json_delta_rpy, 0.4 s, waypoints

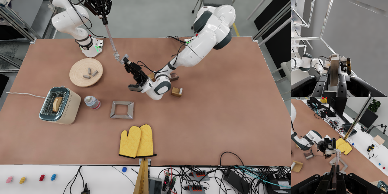R 295 -171 544, 70 25 -67, 60 -71 36, 8. L 411 -94 406, -34 -58 74, 38 64 67, 17. Camera 828 28 931, -35 -1 -94, 0 100 -1

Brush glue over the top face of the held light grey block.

{"right": {"position": {"x": -9.4, "y": 10.9, "z": -5.5}, "rotation": {"roll": 0.0, "pitch": 0.3, "yaw": -0.4}, "grip": 0.00}, "left": {"position": {"x": -0.9, "y": -0.5, "z": 0.8}, "rotation": {"roll": -0.1, "pitch": -0.1, "yaw": -0.4}, "grip": 0.00}}
